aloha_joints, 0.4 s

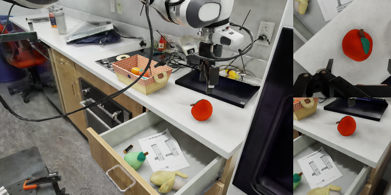R joints 8 42 -15 -74 11 116 28, 748 -32 340, 3 -1 -100, 58 82 1, 88. Camera 179 -447 695, 51 69 -51, 81 -59 0
[0.141, 0.727, -0.263, -1.284, 0.194, 2.020, 0.483, 1.00]

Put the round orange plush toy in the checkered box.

[0.134, 0.832, -0.238, -1.286, 0.207, 2.127, 0.487, 1.00]
